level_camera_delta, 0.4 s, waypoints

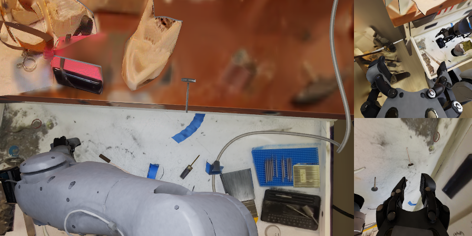R -316 926 120, -20 93 32, -20 -36 91, 36. L -623 641 4, 37 60 71, 89 0 -46, 121. Camera 998, -9 97 21, 100 9 0

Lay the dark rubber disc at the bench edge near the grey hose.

R490516501498489498501
